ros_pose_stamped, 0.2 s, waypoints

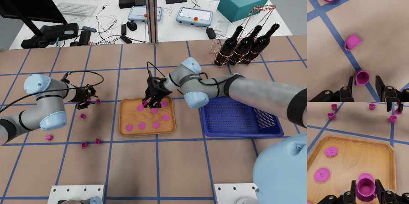R 501 54 67, -19 68 -71, 96 26 0, 35. L 545 351 49, 25 -15 -96, 82 -49 29, 39. Camera 225 -13 697, 41 3 -91, -2 -100 -5
right_pose: {position: {x: 0.5010, y: 0.0542, z: 0.0670}, orientation: {x: -0.560, y: -0.735, z: -0.232, w: 0.303}}
right_gripper: {position: 0.0348}
left_pose: {position: {x: 0.5449, y: 0.3510, z: 0.0491}, orientation: {x: 0.859, y: 0.491, z: 0.074, w: 0.129}}
left_gripper: {position: 0.0387}

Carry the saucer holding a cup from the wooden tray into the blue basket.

right_pose: {position: {x: 0.5068, y: -0.0552, z: 0.1073}, orientation: {x: -0.564, y: -0.739, z: -0.223, w: 0.293}}
right_gripper: {position: 0.0251}
left_gripper: {position: 0.0386}
